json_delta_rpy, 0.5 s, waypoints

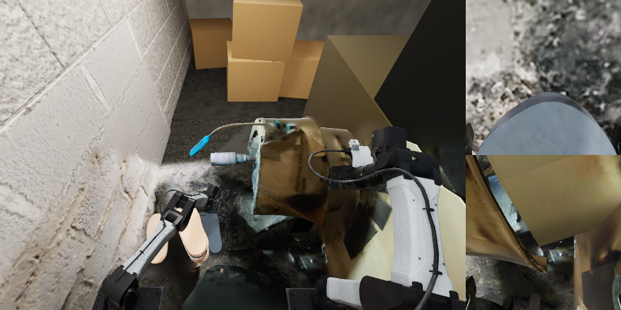R 276 -361 648, 44 -1 -90, -3 -100 0, 98. L 488 112 14, 24 -1 -97, -1 -100 0, 98. Camera -81 0 1170, 66 -2 -75, 0 -100 3

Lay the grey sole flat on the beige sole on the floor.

{"right": {"position": {"x": 0.1, "y": 0.0, "z": 0.0}}, "left": {"position": {"x": -0.7, "y": -0.2, "z": -3.2}, "rotation": {"roll": 0.5, "pitch": 0.6, "yaw": 0.5}}}
